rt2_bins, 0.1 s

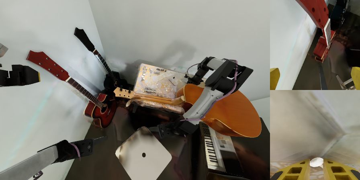R 292 -602 15, -26 -1 -96, 8 -100 -1, 16. L 275 361 309, 46 2 -89, 0 -100 -2, 94. Camera 50 -1 567, 44 -15 -88, -17 -98 9

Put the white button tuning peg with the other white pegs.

0 129 130 131 128 128 128 238 128 128 128 128 128 128 0
